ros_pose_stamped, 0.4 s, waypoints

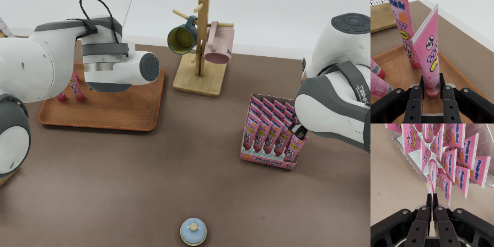R 487 -225 153, 1 -2 -100, 75 -66 2, 5. L 720 394 57, 44 67 -59, 84 -55 0, 24. Camera 2 2 851, 57 7 -82, 12 -99 -1
right_pose: {position: {x: 0.4872, y: -0.2246, z: 0.1528}, orientation: {x: 0.910, y: 0.414, z: 0.003, w: 0.011}}
right_gripper: {position: 0.0046}
left_pose: {position: {x: 0.7203, y: 0.3939, z: 0.0566}, orientation: {x: -0.785, y: -0.424, z: -0.398, w: 0.215}}
left_gripper: {position: 0.0240}

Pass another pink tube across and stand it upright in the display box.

right_pose: {position: {x: 0.4871, y: -0.2246, z: 0.1527}, orientation: {x: 0.909, y: 0.416, z: 0.002, w: 0.009}}
right_gripper: {position: 0.0003}
left_pose: {position: {x: 0.7180, y: 0.3947, z: 0.0586}, orientation: {x: -0.785, y: -0.421, z: -0.400, w: 0.217}}
left_gripper: {position: 0.0000}
